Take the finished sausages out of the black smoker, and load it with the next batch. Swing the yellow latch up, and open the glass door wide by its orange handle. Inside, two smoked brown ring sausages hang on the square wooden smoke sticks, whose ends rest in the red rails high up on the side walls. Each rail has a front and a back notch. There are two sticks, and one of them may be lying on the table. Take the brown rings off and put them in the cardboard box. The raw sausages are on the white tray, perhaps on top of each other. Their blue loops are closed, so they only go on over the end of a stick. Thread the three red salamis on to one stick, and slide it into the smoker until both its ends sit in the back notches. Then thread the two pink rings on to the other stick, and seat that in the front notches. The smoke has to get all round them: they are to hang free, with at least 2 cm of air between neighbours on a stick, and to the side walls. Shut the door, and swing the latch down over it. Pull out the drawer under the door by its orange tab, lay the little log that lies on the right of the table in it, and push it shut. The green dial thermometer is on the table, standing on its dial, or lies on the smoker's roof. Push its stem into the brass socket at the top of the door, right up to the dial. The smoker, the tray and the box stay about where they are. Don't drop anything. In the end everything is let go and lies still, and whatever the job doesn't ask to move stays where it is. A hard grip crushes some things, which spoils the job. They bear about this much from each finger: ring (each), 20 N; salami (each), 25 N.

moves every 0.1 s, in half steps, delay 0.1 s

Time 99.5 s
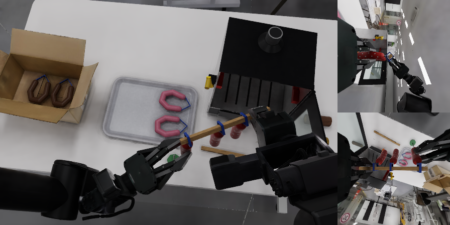C568 R543653309491570571475429566010e611620219 L510668297585481549550499414025e410629266

L512502502500500500520
L500504500500500502514
hold
hold
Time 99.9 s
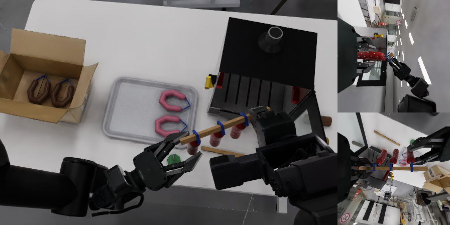C568 R543653309491570571475429566010e611620219 L513668298585481549550499414044e413630267

hold
hold
L472504485
L446506474
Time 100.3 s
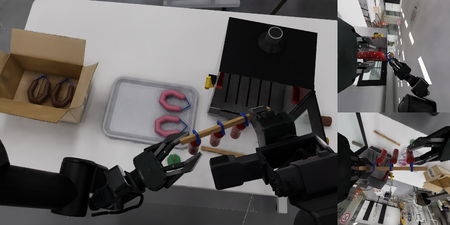C568 R543653309491570571475429566010e611620219 L512668297585481549550500413044e412629267

L447508476
L447504476
L438502475
L447504480
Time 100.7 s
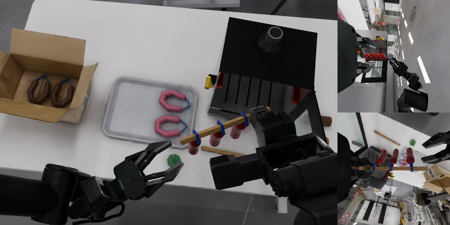C568 R543653309491570571475429566010e611620219 L501669292585481549550500413044e406628264

R514512498512508500490 L475504491
R526524499526518501490 L494500497
R529544488527522503490
R527546489527522503490
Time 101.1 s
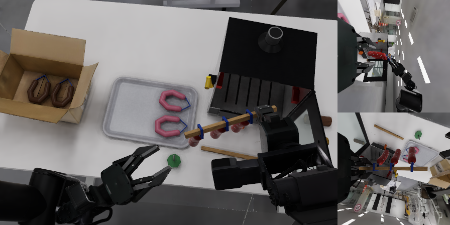C568 R547654310497558581481420557010e610623215 L496669291585481549550500413044e402627262

R527546489527522503490
R527544489527522503490
R527542489527522503490
R527540491527522503490
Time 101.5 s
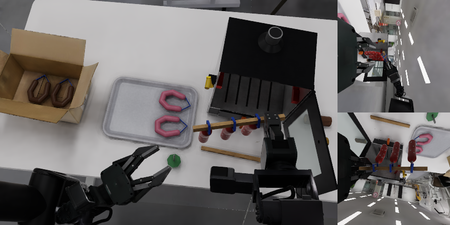C568 R553661310511538592490408539010e603632207 L496669290585481549550500413044e402627262

R529540492527522503490
R532538494529524502490e437548449
R533538492529524502490e427546447
R533544490527524505490
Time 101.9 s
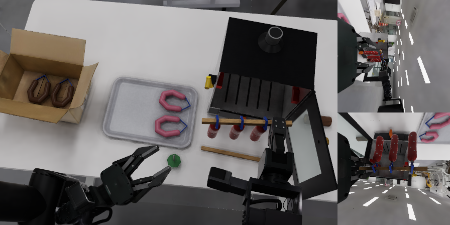C568 R559667309525516595496402517010e593640200 L496669290585481549550500413044e402627262

R532538510523520503490
R528530527516516502490
R526518529512512500490
R516510528506506501490
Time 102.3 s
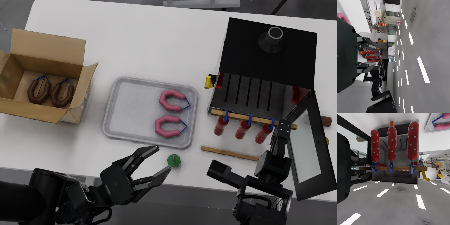C568 R564674312537502593500400502010e581646196 L496669290585481549550500413044e402627262

R509502527
R505498524
R504500520
R504500518
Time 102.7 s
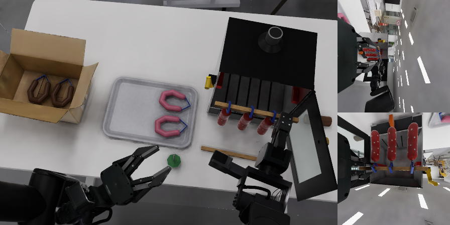C568 R566675316539501592500400501010e579648199 L496669290585481549550500413044e402627262

R504498518
R504498516
R504500516
R503500512
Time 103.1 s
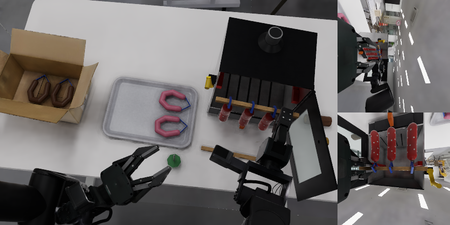C568 R567675319539500592500400500010e578648201 L496669290585481549550500413044e402627262

R501498506
hold
hold
hold
R504500520
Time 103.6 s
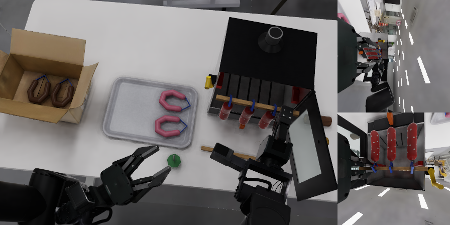C568 R567675320539500592500400500010e578648203 L496669290585481549550500413044e402627262

R509500539
R513496555
R514496561
R516494563
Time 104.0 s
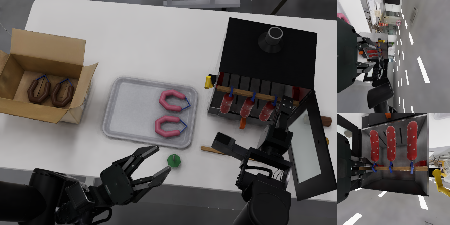C568 R569676328538501592500400501010e577648208 L496669290585481549550500413044e402627262

R516494563
R516494565
R516496565
R516494565
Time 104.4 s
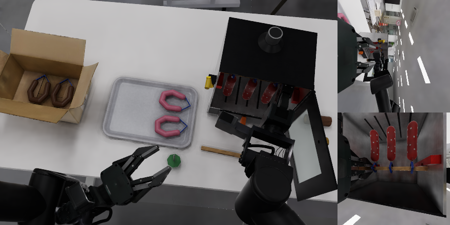C568 R572676341538501592500400501010e575647218 L496669290585481549550500413044e402627262

R516494563
R512494551
R511496541
R505508522
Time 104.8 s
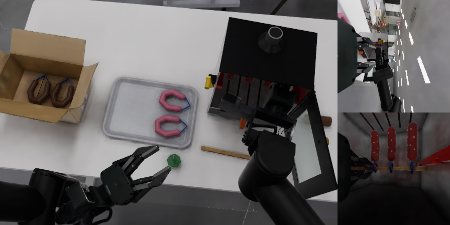C568 R574676351538501592500400501010e572645226 L496669290585481549550500413044e402627262

R503516508
R500516500500500500514
R500504500500500500510
R500502500500500500508
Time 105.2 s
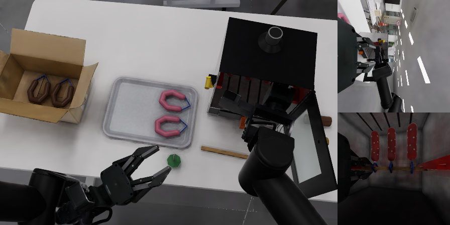C568 R575678354538500592500400500011e570644229 L496669290585481549550500413044e402627262

hold
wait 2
R494502468
R489500441
R484508423e529512442
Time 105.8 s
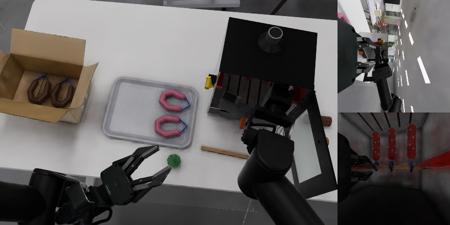C568 R574677351539499592500400499019e571645227 L496669290585481549550500413044e402627262

R488508451e522504467
R486506453494498501500
R486500439492500501500
R481506426490498501500
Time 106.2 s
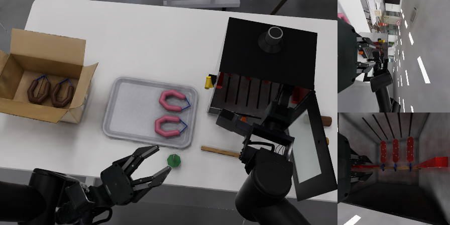C568 R572677339539502592501400502019e576646218 L496669290585481549550500413044e402627262

R486506453492498501500
R489506459480500504505
R490502451469500508505
R483498448467498508506
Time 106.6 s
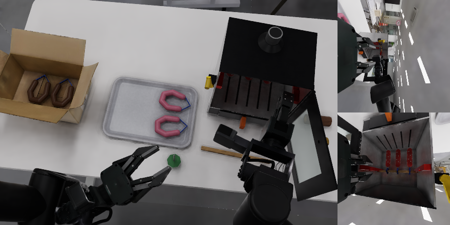C568 R569679329539515591504401515022e581646212 L496669290585481549550500413044e402627262

R486500453465498506500
R487500463467498506500
R490502467469498508500e523486507
R488512471467498508500e513492504
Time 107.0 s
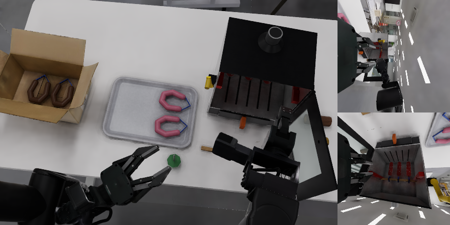C568 R567680319537541583509409541026e589641213 L496669290585481549550500413044e402627262

R491526473465500508500
R493528479465500506500
R494528481467498506500
R494528483468498506500e501498508
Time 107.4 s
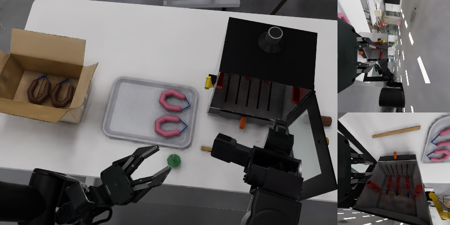C568 R565686313533565569515424564026e591639217 L496669290585481549550500413044e402627262

R494532481465500506500e494502503
R495538476465502508500
R496534480467500508500
R496532482465500506500
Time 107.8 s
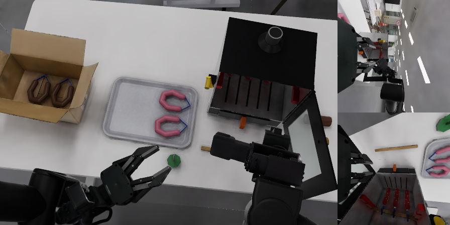C568 R563694308528582549518445581026e591639220 L496669290585481549550500413044e402627262

R496530482465500506500
R494532485467500508500e489498522
R496534486467500506500e487500522
R499538492465500506500
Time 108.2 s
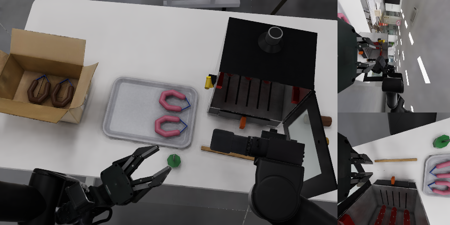C568 R561702303523594525520470593026e590637225 L496669290585481549550500413044e402627262

R500536500467500508500
R503518506480502504500
R502514504490502501500
R500522500490500501500
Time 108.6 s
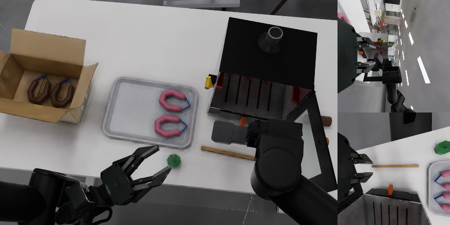C568 R561708302519598506521490597026e587637230 L496669290585481549550500413044e402627262

R502522500490500501500
R500516502494500501500
R500514502494500501500
R500514500494500503500
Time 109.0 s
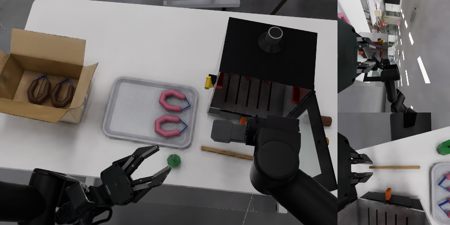C568 R561712302518598500521496598026e585637232 L496669290585481549550500413044e402627262

R502512500494500501500
R502514500494500501500
R498508500
hold
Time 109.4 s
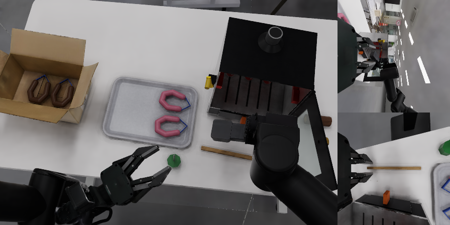C568 R561715302517598496521500598026e584637233 L496669290585481549550500413044e402627262

hold
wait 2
R502520498 L500512512494502515500
R501538496 L499524524490506530500
R501542490 L498522532490508533500
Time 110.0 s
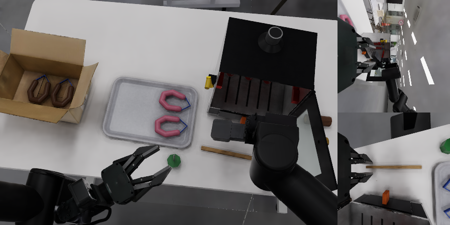C568 R561717303517598497521500598026e583637233 L496672292587490549549500413044e400624263

R499534494 L498520534490508533500
R500518496500500500473 L498520532490508533500
R498506496500500500473 L496518533490508533500
R500472498502498500485 L498514531492508529500
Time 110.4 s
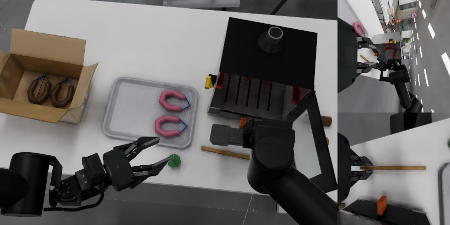C568 R562722302517598496521500598012e581638233 L496678298589517543543504410044e395612268

R500442500506496501491 L499510528495506523500
R502434502508494501491 L499510524495506521500
R496434502514488500491 L499514524493506525495
R490430503522484501490 L498516529491506527495
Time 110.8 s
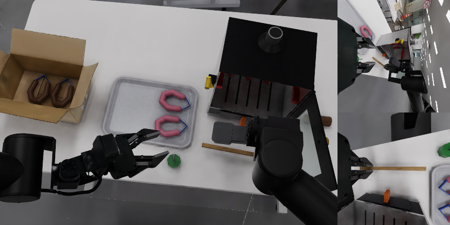C568 R561711302516599502518495598010e587637231 L495683302586536537538506408043e393604271

R492450497518488502490 L501508524494506519500
R488454498516488502490 L501508524495506521495
R482440502522484501490 L499518522491506527500
R484450504518486502490 L503508522497506521500
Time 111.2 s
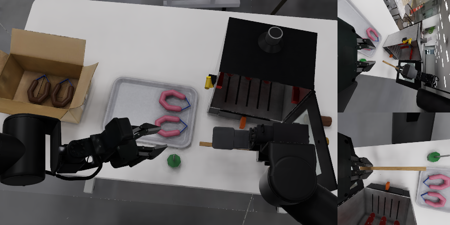C568 R558699304514597518508481598010e594634226 L494687307579553531533506406037e394598275

R484454500516488502490 L503510522495506521500
R480440504522484501490 L499518524491506527500
R484452502518488502490 L503508524496506519500
R484452500516488502490 L503508526494506519495
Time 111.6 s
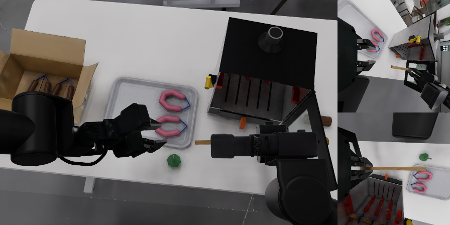C568 R555689305511594532499468595010e598632223 L494690310570567525529505404036e398593279

R480440502520484501490 L497520527491506527495
R484450504518486502490 L503508528497506521500
R484450502518488502490 L503508526497506521500
R480440502522484501490 L499518526491506527500
